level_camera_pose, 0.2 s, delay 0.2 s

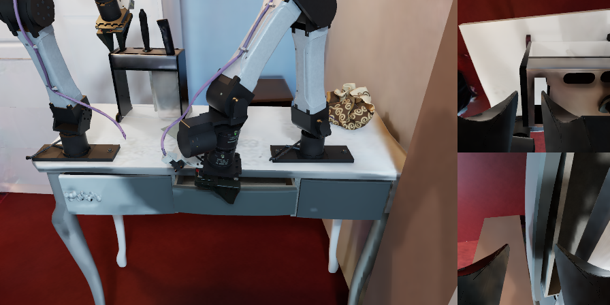R -1 509 683, -17 97 17, 0 -18 98, 57. L -331 275 1067, 6 91 41, 99 0 -14, 29. Camera 489, 0 51 86, 100 0 0
R500627421483597517500482598057 L417569517506591541599500486029

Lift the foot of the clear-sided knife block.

R503630405488598518501482598056 L417569517506591541599500486024
